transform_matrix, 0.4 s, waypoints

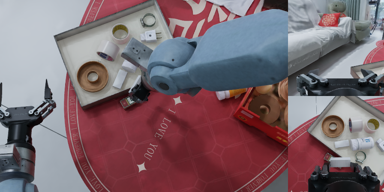R 461 -61 88, 21 17 -96, 68 -73 2, 50. L 534 198 127, 94 -17 -29, -18 -98 -1, 104. Camera 164 7 1101, 26 -7 -96, -26 -97 0
right matrix: 0.701 0.681 0.210 0.461 0.659 -0.732 0.173 -0.061 0.271 0.017 -0.962 0.088; gripper: 0.050
left matrix: 0.283 -0.182 0.942 0.534 -0.058 -0.983 -0.172 0.198 0.957 -0.006 -0.289 0.127; gripper: 0.104

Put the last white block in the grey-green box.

right matrix: 0.468 0.852 0.234 0.590 0.817 -0.518 0.254 0.039 0.338 0.072 -0.938 0.089; gripper: 0.009
